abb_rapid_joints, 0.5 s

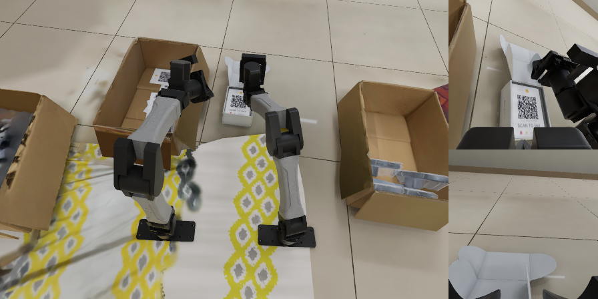R joints 15 139 107 21 21 1, 670 -89 112, 98 -10 -19, -9 -99 5, 54. L joints -7 95 77 -14 20 -23, 453 77 199, 75 -44 -50, -16 -85 50, 0. Camera -147 22 878, 48 0 -88, 4 -100 2
T_ROB_R: MoveAbsJ [15.4,139.0,106.6,20.9,20.9,1.3], vmax, fine, tool0;
T_ROB_R: g_MoveTo 54.5;
T_ROB_L: MoveAbsJ [-7.5,95.2,76.8,-13.8,19.5,-23.4], vmax, fine, tool0;
T_ROB_L: g_MoveTo 0.0;

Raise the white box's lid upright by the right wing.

T_ROB_R: MoveAbsJ [13.8,145.5,116.0,17.3,19.1,-0.3], vmax, fine, tool0;
T_ROB_R: g_MoveTo 55.3;
T_ROB_L: MoveAbsJ [-12.6,108.5,84.2,-9.4,14.3,-27.1], vmax, fine, tool0;
